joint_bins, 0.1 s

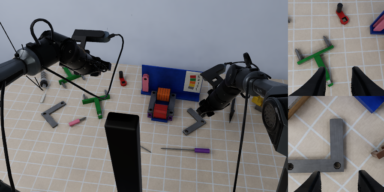R joints 12 110 -71 17 39 -42, 399 -173 76, 24 22 -95, 68 -73 0, 40. L joints -15 87 -68 4 40 -18, 388 188 214, 57 -9 -82, -5 -100 8, 25. Camera -191 -49 766, 67 10 -74, 15 -99 0

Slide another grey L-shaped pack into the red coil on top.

128 128 128 128 128 128 103 139 108 148 123 119 141 65
